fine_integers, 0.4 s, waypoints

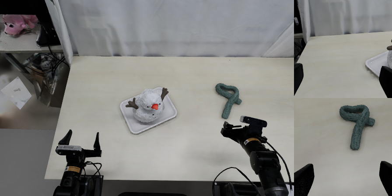R 240 -311 199, 72 -4 -69, -14 -99 -9, 86. L 178 301 205, 97 0 -23, -2 -100 -9, 100. Camera -44 40 958, 47 2 -88, 4 -100 0
23975,-31095,19907,-28515,2647,-12180,8555,17824,30089,20545,-24158,1168,-19082,9980

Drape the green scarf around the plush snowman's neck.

29977,-32388,17232,-29848,4539,-8382,8332,17824,30089,20545,-24158,1168,-19082,9980
